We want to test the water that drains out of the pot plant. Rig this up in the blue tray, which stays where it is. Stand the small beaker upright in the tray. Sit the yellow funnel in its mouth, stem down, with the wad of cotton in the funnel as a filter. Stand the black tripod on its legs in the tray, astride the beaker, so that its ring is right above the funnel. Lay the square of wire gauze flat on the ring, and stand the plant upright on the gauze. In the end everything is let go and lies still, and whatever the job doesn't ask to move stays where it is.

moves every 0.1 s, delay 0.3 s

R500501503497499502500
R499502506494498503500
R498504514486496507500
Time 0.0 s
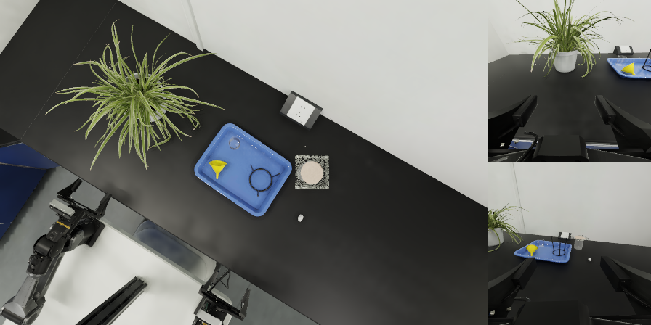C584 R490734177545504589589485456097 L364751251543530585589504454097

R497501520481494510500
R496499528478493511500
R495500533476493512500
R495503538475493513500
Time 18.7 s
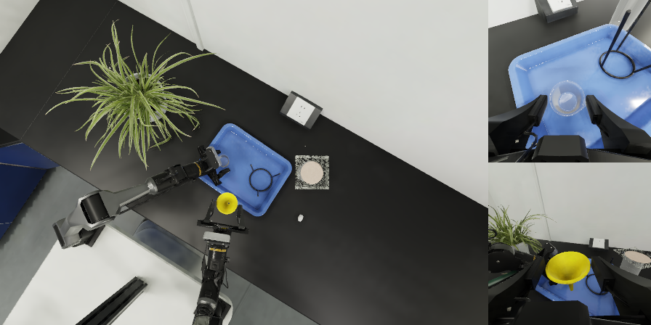C584 R484728239515510598599500485068 L478774279562572531545500411063

L501498501
L498493499
L496489498
L488478495
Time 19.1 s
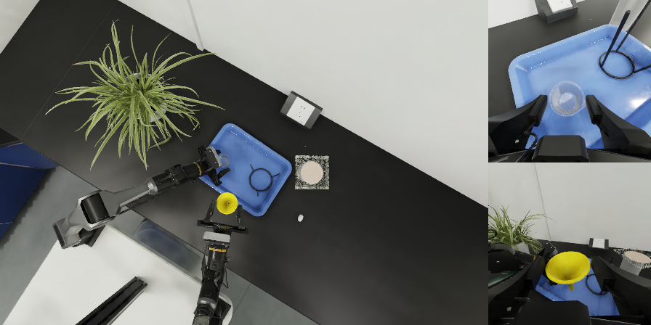C584 R484728239515510598599500485068 L478774279562572531545500411063

L481469492
L469465490501500499500
L460466490501499499500
L447471490502497497509
L440474491503496495509
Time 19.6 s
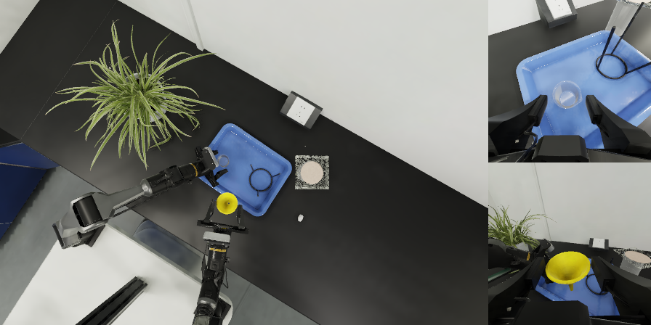C584 R484728239515510598599500485068 L475767277563571532545500411063

R498503508 L433475492505494492511
R497505516500499500500 L431476493506494491506
R494512536499497500500 L429477492507493489509
R490518551498496500500 L428478493507493487506
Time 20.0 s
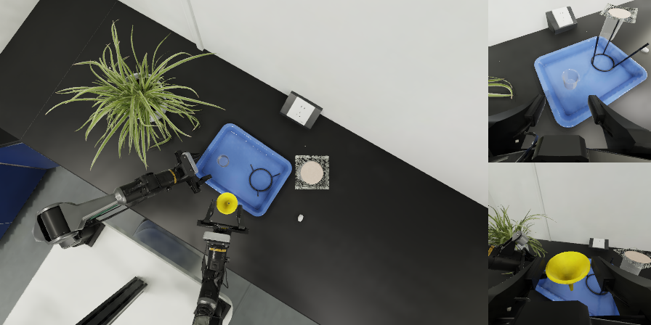C584 R484728239515510598599500485068 L458756271565567535546501411073

R487521563499495500500 L428479493508492486509
R486522567501495500500 L429481492509492485507
R486520566502495500500 L432483492510492484509
R486517564504496500500 L434484493510491484506
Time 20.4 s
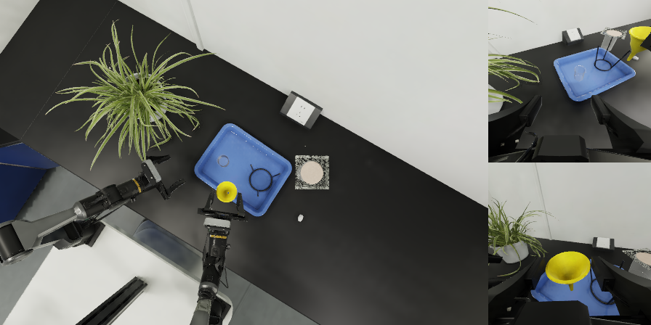C584 R483732251512512598599500487068 L435744267571554545553502415084

R488509549505497500500 L450491496508493488505
R490503535505498500500 L465496498506494491500
R494494518505499500500 L483505501502496496500
R496488508505500500500 L493510503
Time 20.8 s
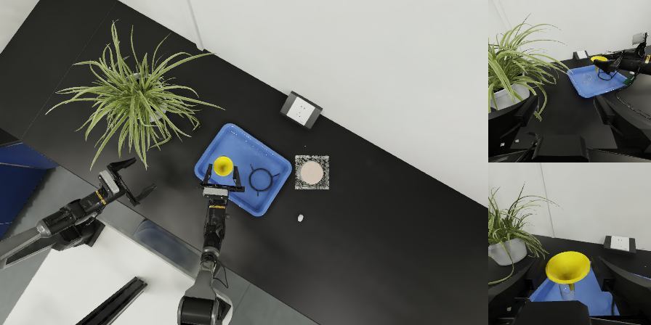C584 R479742273507513599600500493068 L412734263575532558561501420094

R498484502504500500500 L499513506498498502500
R497483501504500500500 L500514507497498503500
R497483500504500500500 L501515507497499503500
R497484500504500500500 L501515506497499503500
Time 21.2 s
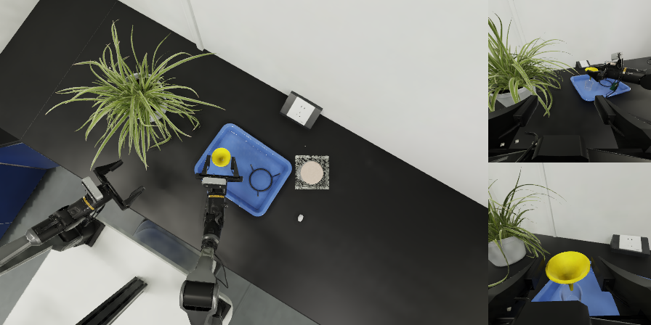C584 R477747280506513599600500494068 L405730261576522561563500422096

R498485500504500500500 L502514505497499503500
R498487499503500500500 L502512502498500503500
R499489499 L501507502
R499494500 L500503501
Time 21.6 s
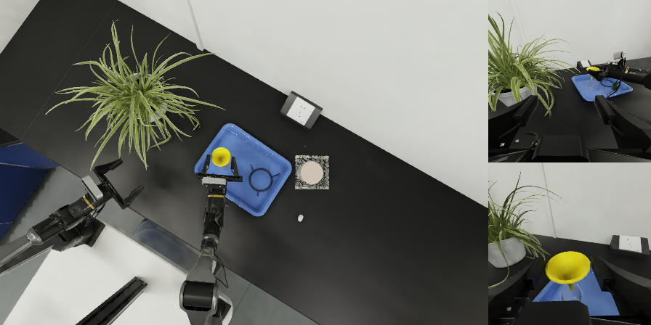C584 R477746280506512599600501494068 L405731263575523562564501423096

hold
hold
hold
R501505500
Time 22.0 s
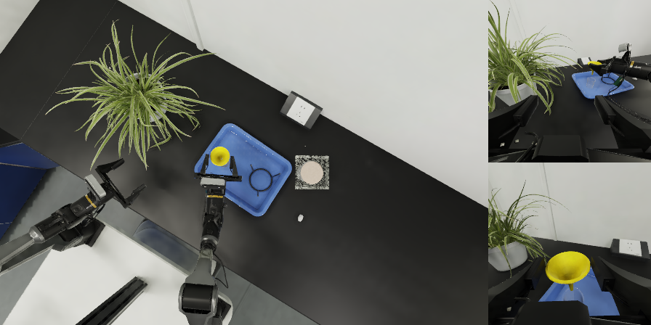C584 R476743280506509599600501494068 L405734263574526562564500423096

R501509500500500501500
R502518500500500503500
R503528500500500504500
R503536500499500504500
R503537499498500503500
R503532498
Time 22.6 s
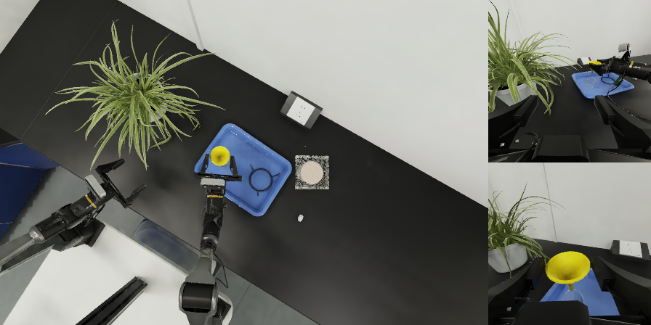C584 R476743280506507600600502494068 L405734263575526562564501423096

R502527498
R502523498
R502522497
R502520497
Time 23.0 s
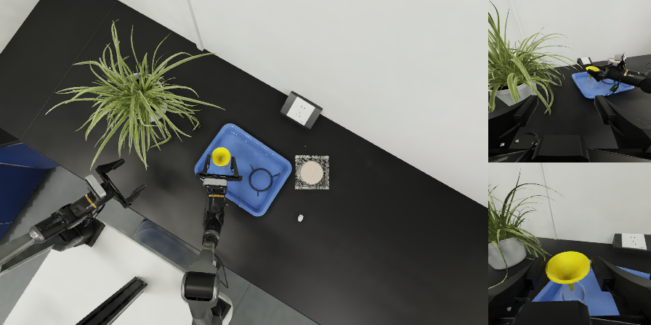C584 R477751281506507600600504494068 L405734263575526562564501423096

R502517497
R502516497
R502517498
R502516498
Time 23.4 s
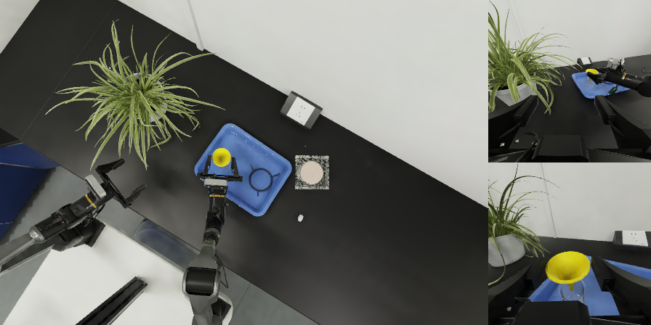C584 R477755281506507600600504494068 L405734263575526562564501423096

R502515497
R502513498
R501511498
R501511498
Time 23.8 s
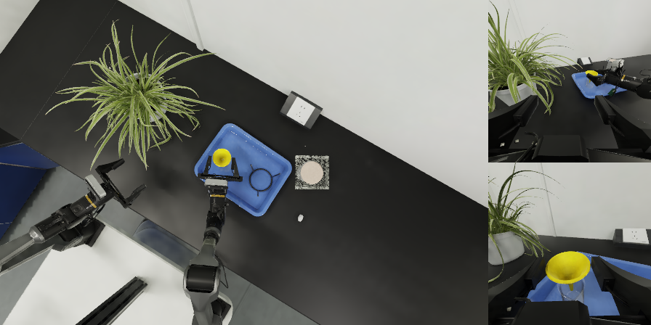C584 R477757281506507600600504494068 L405734263575526562564501423096

R501509498
R501509498
R501508498
R501508498
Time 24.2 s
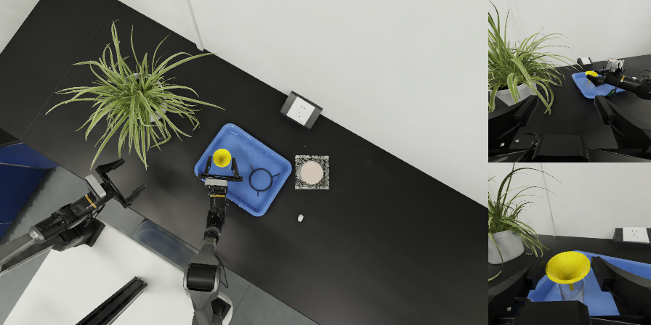C584 R477758281506507600600504494068 L405734263575526562564501423096

R501508498
R501506498
R501504498
R501502499
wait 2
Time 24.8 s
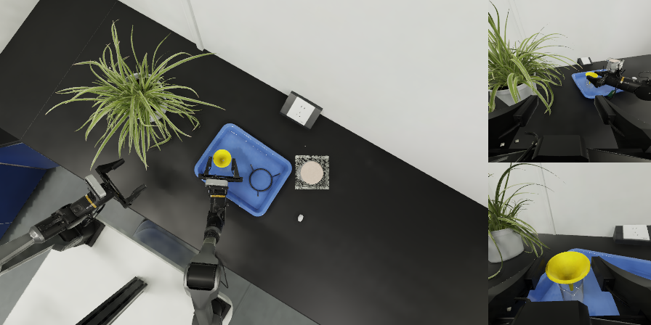C584 R477760280506508599600505494068 L405734263575526562564501423096

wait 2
R500500500500500500516
R500500500500500500516
R500500500500500500510
hold
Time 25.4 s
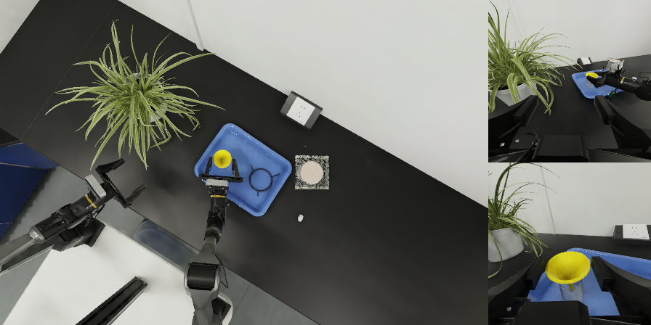C584 R477760280506509599600505494071 L405734263575526562564501423096

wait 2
R500497496
R500494491
R500487481499501499500
R501477473
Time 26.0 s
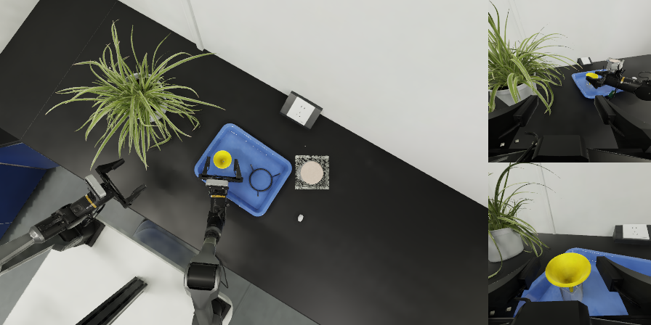C584 R477761280506509599600505494084 L405734263575526562564501423096

R506474461495503498500
R512477452490504497500
R520483443483506496495
R525491437478508495495
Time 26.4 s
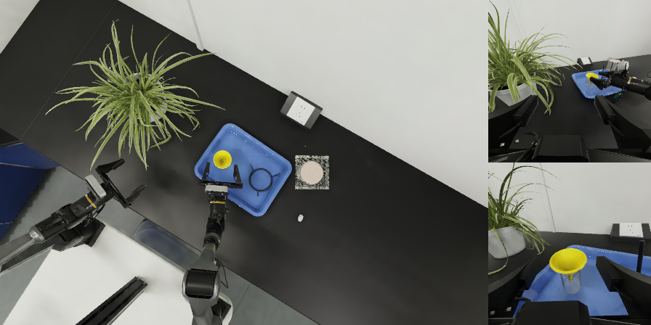C584 R477758273506512599600505493084 L405734263575526562564501423096

R531497434476510495492
R534502433475510496494
R540508435474512498492
R544512437473513500494
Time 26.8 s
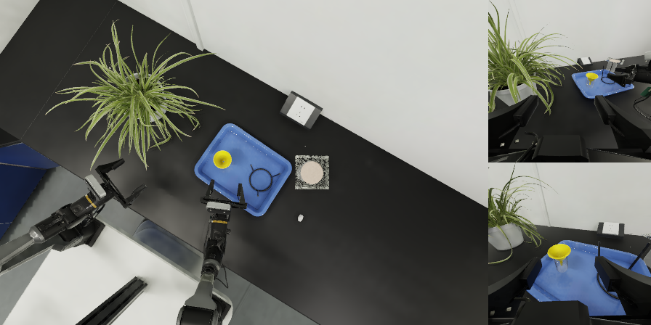C584 R483749254513526596599498487078 L405734263575526562564501423096

R550518443471514503492
R553523447469514506494
R558527457469513510492
R561528465469512512494
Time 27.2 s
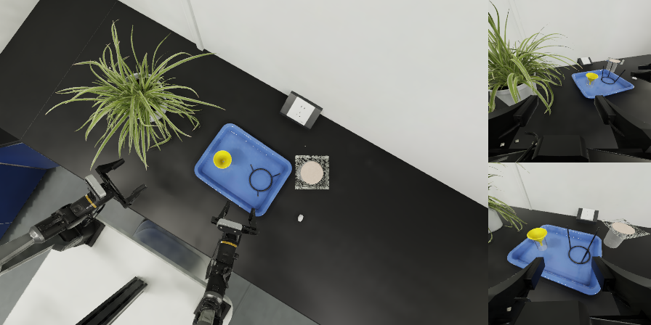C584 R498747234527546585596490475068 L405734263575526562564501423096

R561532477471509515492
R560539483472508519495
R557542490475505519494
R553542494477502520500
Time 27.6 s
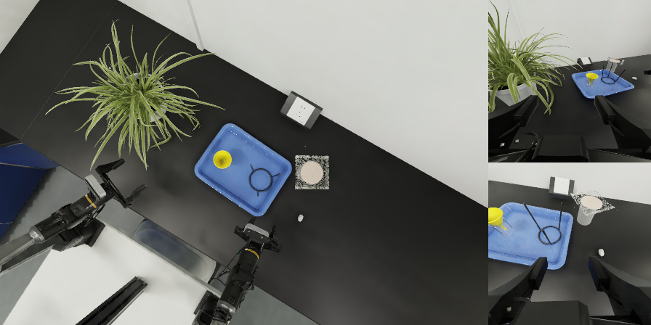C584 R519749221536569563591487462058 L405734263575526562564501423096

R546540498481500519495
R540537500484498518500
R525530500488497515500
R512524499491497513500
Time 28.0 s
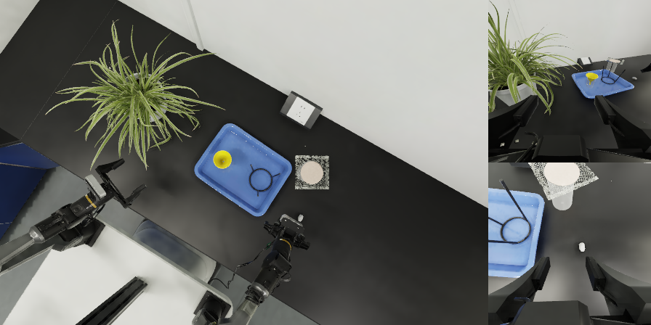C584 R542758220529585543589492456050 L405734263575526562564501423096

R498516497493497510500
R490511496495497509500
R486508496496498508500
R485507495496498508500
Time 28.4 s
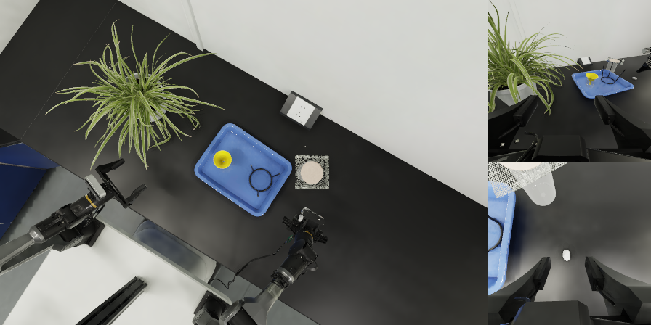C584 R555765222522591535590495456048 L405734263575526562564501423096

R485507496496498508500
R485507496496498508500
R487506496497498507500
R490505497498499505500
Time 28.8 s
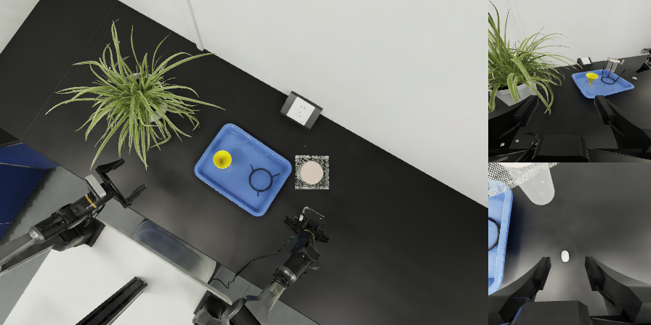C584 R556766222521592534590496457048 L405734263575526562564501423096

R493503498498499503500
R496502499
R498501499
hold
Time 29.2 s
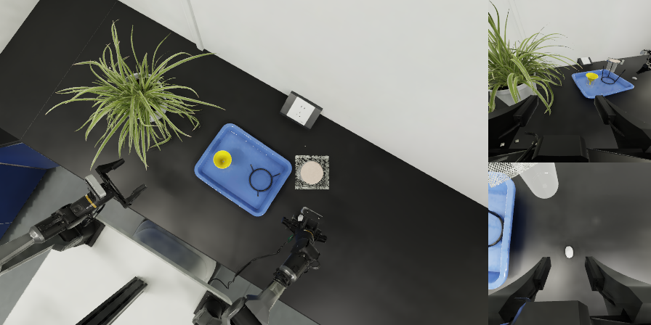C584 R553767221516593532591499458048 L405734263575526562564501423096

hold
hold
R501506502
R502513503
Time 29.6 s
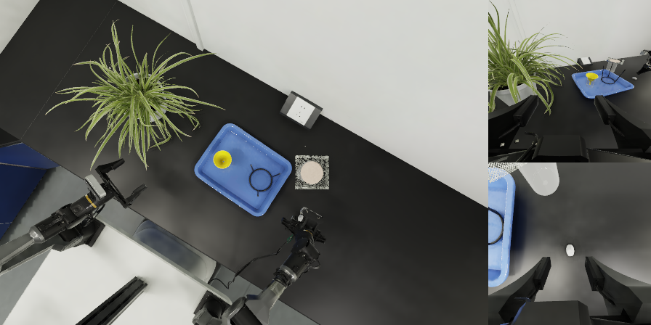C584 R552768220514594532591500458048 L405734263575526562564501423096

R504520505500501500500
R505521506
R505520507501502499500
R503513506
R502510506
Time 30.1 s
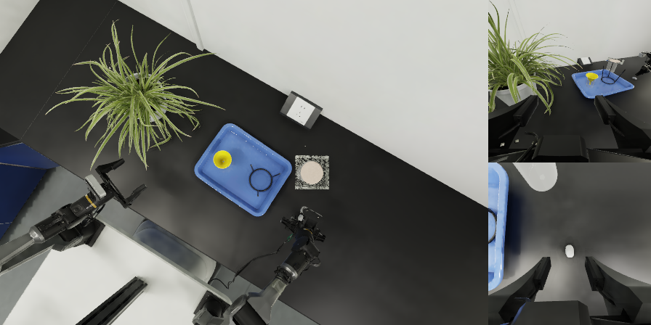C584 R553772221513594530591501458048 L405734263575526562564501423096

R502509506
R501509505
R502509506
R502505506
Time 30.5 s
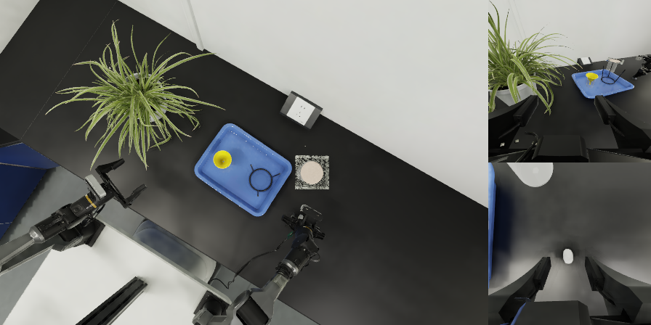C584 R554777222514594530590500457048 L405734263575526562564501423096

R502505506
R502504506
R502501506502501498495
R502499505502501498495
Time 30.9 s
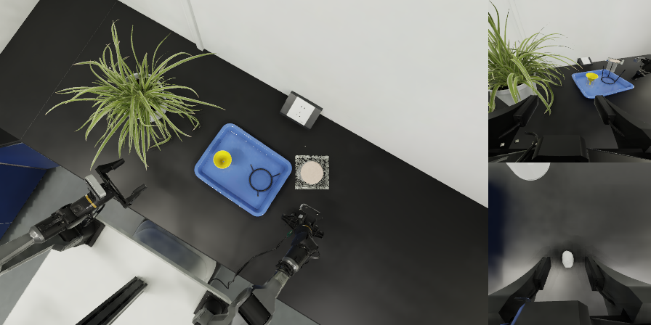C584 R554780222514595530590500457048 L405734263575526562564501423096

R501498504502501498492
R501498503501500499492
R501498502501500499492
R500498502501500499492
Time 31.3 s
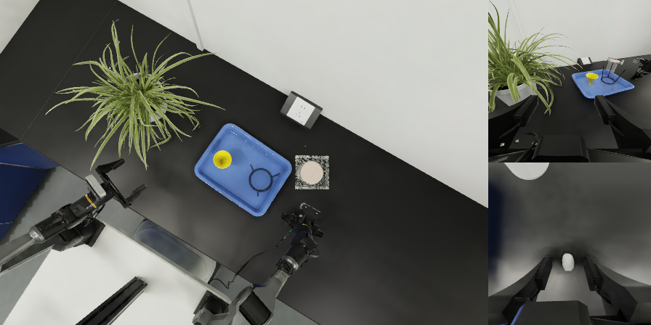C584 R554781223514594530590500457043 L405734263575526562564501423096

R500498502501500499492
R500498502501500499492
R500499501500500500492
R500499500500500500492
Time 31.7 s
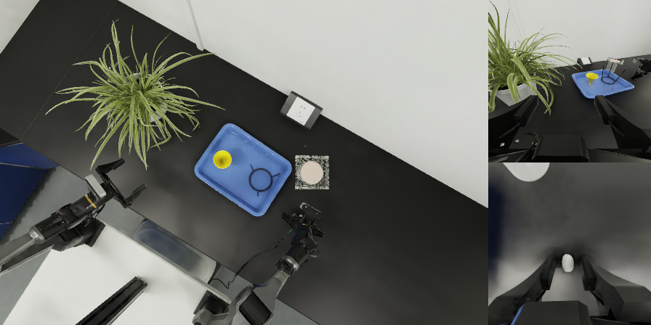C584 R554781224515594531590500457031 L405734263575526562564501423096

R500499499500500500492
R500499499500500500492
R500499500500500500493
R500499500500500500494
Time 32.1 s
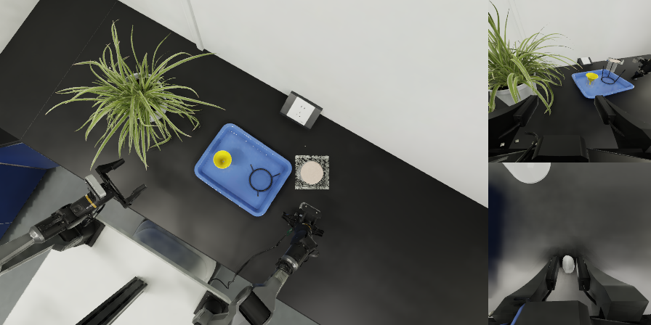C584 R555781224515594531590500457019 L405734263575526562564501423096

R500500499500500500495
R500499500500500500495
R500500500500500500495
R500500500500500500495
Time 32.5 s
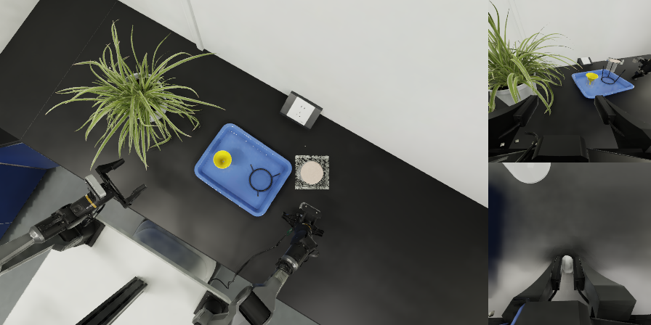C584 R555781224515594531590500457009 L405734263575526562564501423096

R500500500500500500495
R500500500500500500506
hold
hold
hold
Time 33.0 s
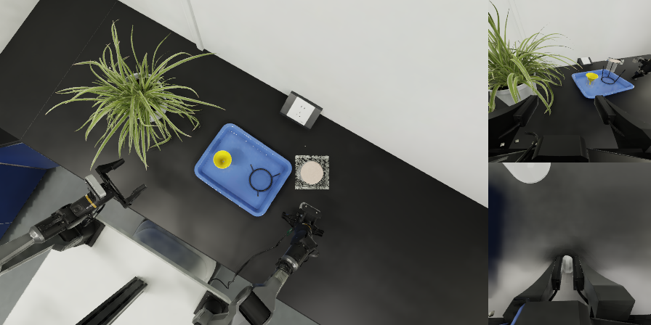C584 R555781224515594531590500457008 L405734263575526562564501423096

R500495500
R499490500
R496477502
R492466505501499499500
R483454513503497497500
R476447519505496494500
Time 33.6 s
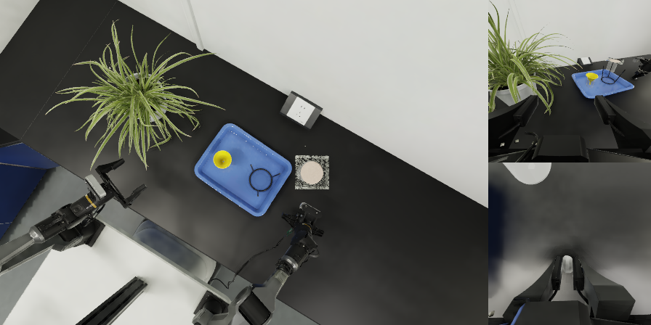C584 R554780224515594531590500457008 L405734263575526562564501423096

R468443524507495493500
R463443526507494493500
R460447527508494493500
R460449528508493494500
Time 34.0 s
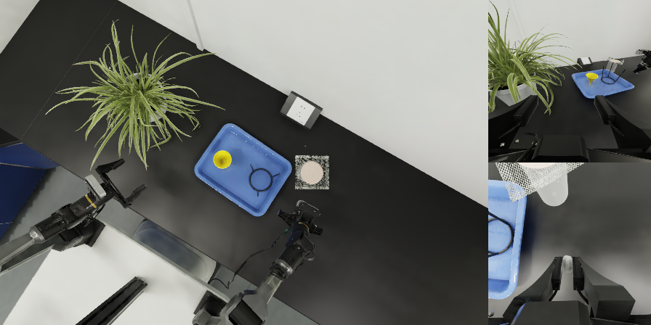C584 R549765229517591536591499459008 L405734263575526562564501423096

R458454531508493494500
R456457533509493495500
R453462538509493496500
R451466541509492496500
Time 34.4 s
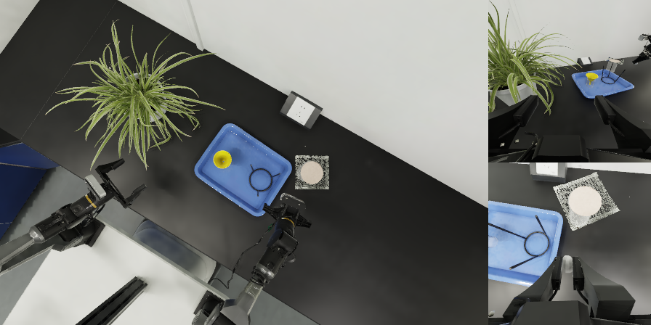C584 R535747238520586547594497466008 L405734263575526562564501423096

R449477544507492497500
R447485545506491498500
R447497546504492500500
R447509547502492501500
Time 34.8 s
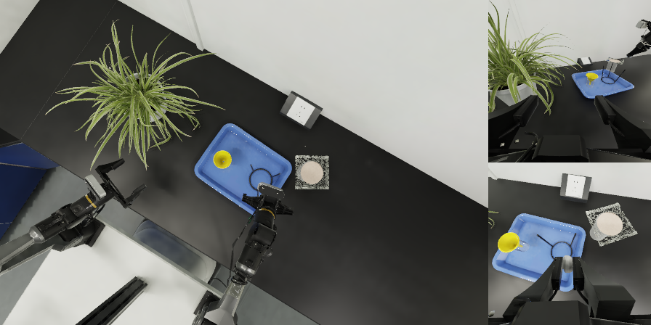C584 R517735250517581556597497474008 L405734263575526562564501423096

R449522546500492501500
R450528545499493501500
R454532543498494500500
R457533541499495500500
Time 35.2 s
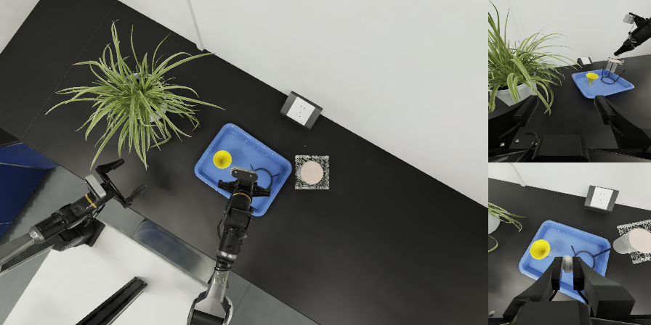C584 R497734263510579560599500484008 L405734263575526562564501423096

R469526532500496499500
R478518524501497499500
R493505515
R501497510503500498500
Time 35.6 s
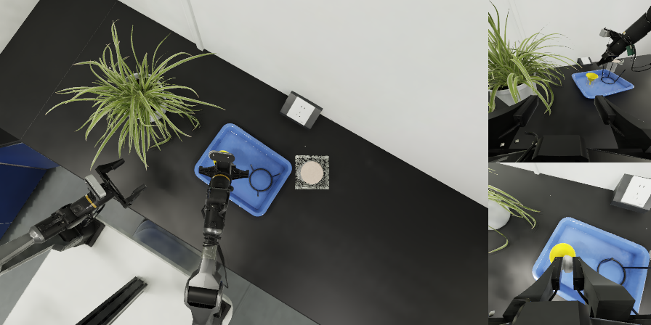C584 R480746275503582557600502492008 L405734263575526562564501423096

R504493507503500498500
R505493506503500498500
R505494506503500497500
R505495506503500497500
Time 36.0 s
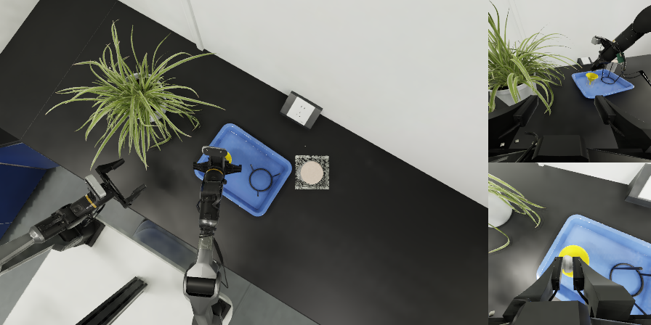C584 R475751278501583556600503494008 L405734263575526562564501423096

R504495505503500498500
R503496504
R502497503
R502497502
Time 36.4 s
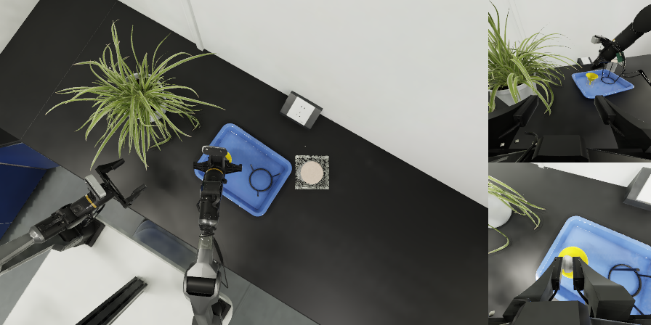C584 R475750279502583556600502495008 L405734263575526562564501423096

R501498501
hold
hold
R502504501
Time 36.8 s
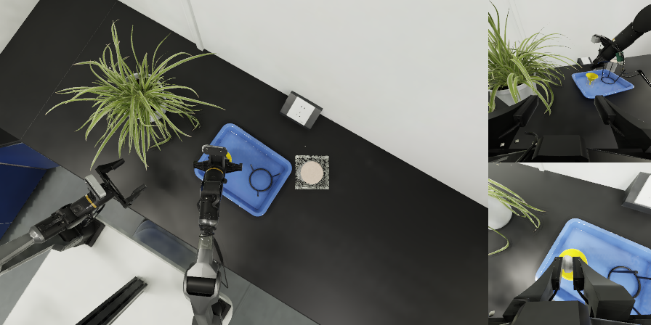C584 R476749280502582558600501495008 L405734263575526562564501423096

R502509501
R503515501
R502520499
R502522499
R501519499498500500500
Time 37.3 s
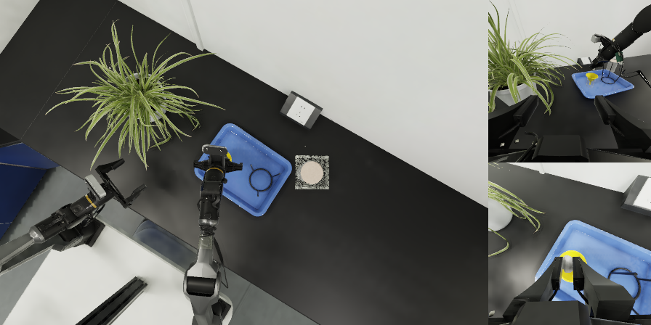C584 R476750281503581559600501494008 L405734263575526562564501423096

R501514499
R501512499
R500512499
R500513498
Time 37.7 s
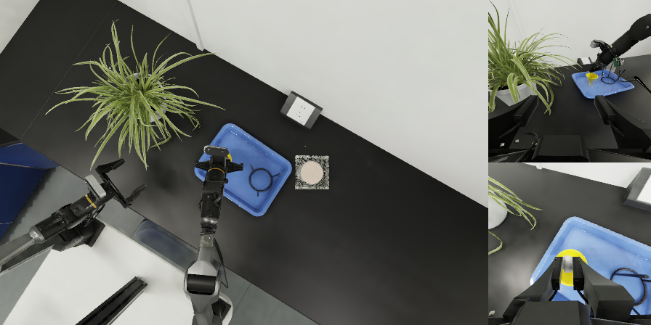C584 R477755281503581558600501494008 L405734263575526562564501423096

R500512498
R500511498
R500510498
R500508498
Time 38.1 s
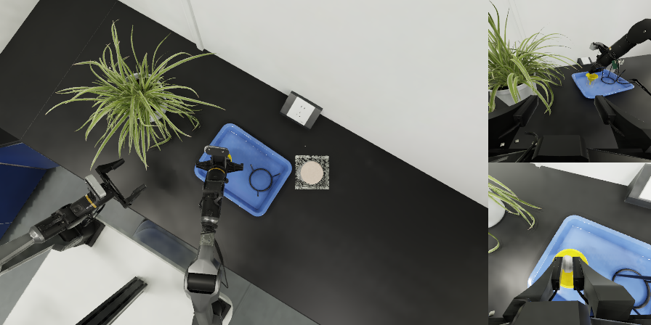C584 R477757281503581559600501494008 L405734263575526562564501423096

R500507498
R500506498
R499505498
R499505498
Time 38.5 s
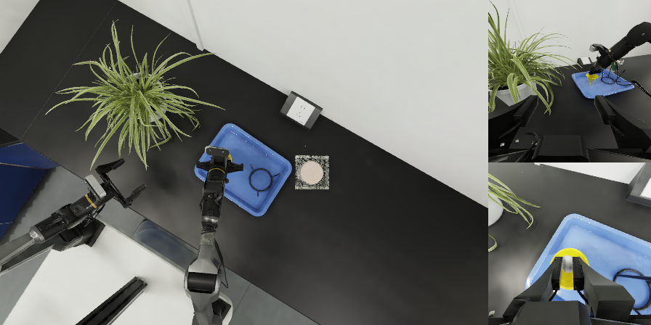C584 R477758281503581559600501494008 L405734263575526562564501423096

R500504498
R500503498
hold
hold
hold
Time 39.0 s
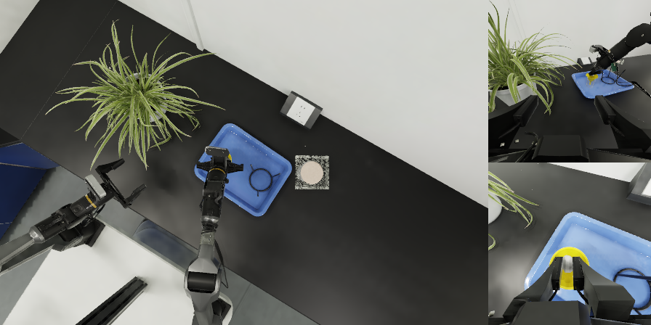C584 R477759280503582558600500494008 L405734263575526562564501423096

hold
R500499501500500500519
R500499500500500500519
R500499500500500500511
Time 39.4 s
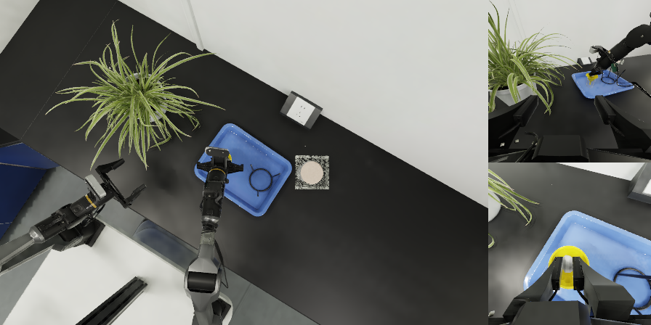C584 R477760280503582557600500494008 L405734263575526562564501423096

hold
hold
hold
R500494500
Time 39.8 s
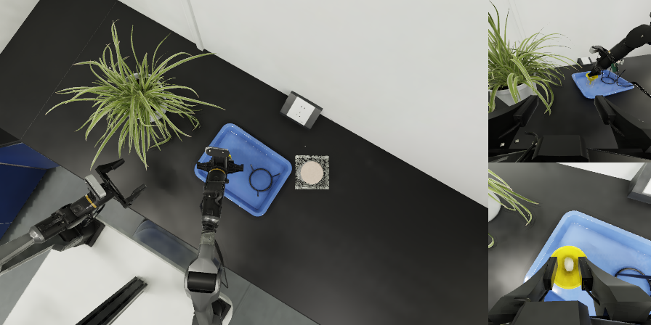C584 R477760280503582557600500494026 L405734263575526562564501423096

R500490500
R501479493
R503471486
R507465472501501500500
R510463460502501500500
R515469450504502501507
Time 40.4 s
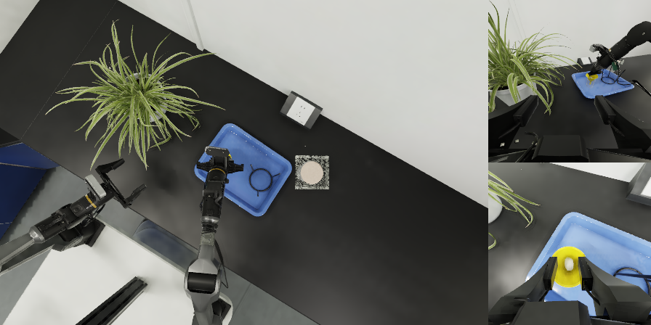C584 R477757280503582557600500494026 L405734263575526562564501423096

R518472447506502501507
R524478445508504500508
R527483445508505499505
R534495448507508499507
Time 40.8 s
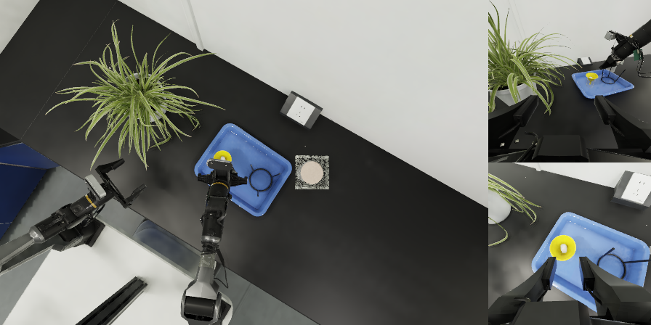C584 R481745266504580559600501493031 L405734263575526562564501423096

R539504451506510499505
R542519461503511499505
R544530470500511500500
R535531483499509501500
